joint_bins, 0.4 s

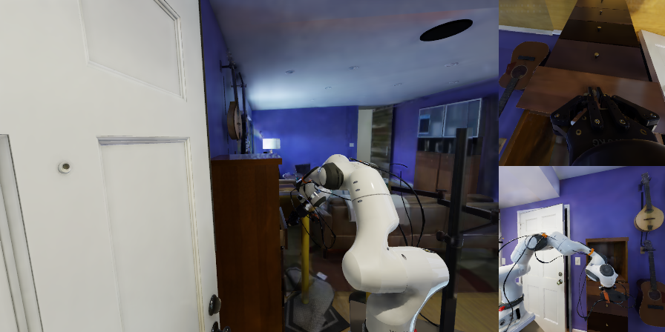R joints -66 35 3 -95 56 128 -124, 578 445 -448, -14 68 -72, -92 -36 -16, 14. Camera -611 124 108, 89 43 -14, 43 -90 -4

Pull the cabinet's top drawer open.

110 130 119 133 124 108 114 0
